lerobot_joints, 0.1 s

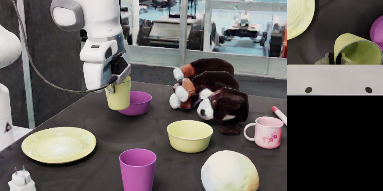R joints 1 -24 -2 -152 11 132 37, 397 18 136, 3 14 -99, -2 99 14, 2. Camera 844 -886 482, -35 87 -34, 93 37 0
{"j1.pos": 1.4, "j2.pos": -24.2, "j3.pos": -1.6, "j4.pos": -152.3, "j5.pos": 11.0, "j6.pos": 131.7, "j7.pos": 36.8, "grip.pos": 3}

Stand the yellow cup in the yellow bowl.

{"j1.pos": 0.2, "j2.pos": -23.7, "j3.pos": -0.8, "j4.pos": -150.8, "j5.pos": 8.6, "j6.pos": 129.3, "j7.pos": 39.1, "grip.pos": 0}
